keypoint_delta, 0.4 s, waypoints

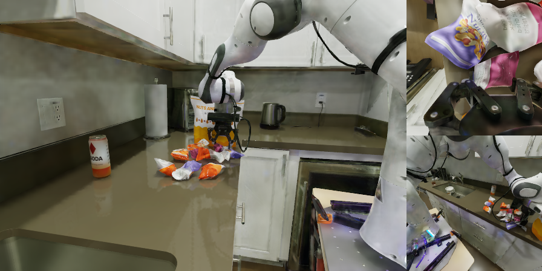R 93 287 1000, -1 100 1, -98 -1 19, 62. Camera 307, 0 22 98, 100 -2 0

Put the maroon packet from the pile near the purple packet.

R501429498462499507540500492
